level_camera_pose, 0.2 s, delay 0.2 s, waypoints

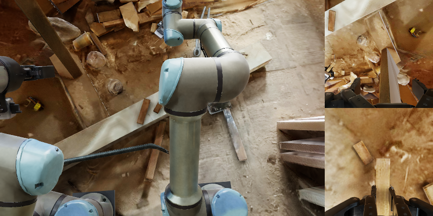R 70 1010 717, 1 99 14, -77 -8 63, 22. L -316 555 284, -4 87 49, -100 0 -8, 87. Camera 1067, 4 95 32, 100 -4 0
R517752429501599514423492563022 L421639321496587549400500492087

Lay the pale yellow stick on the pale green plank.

R532737409501600508414496550000
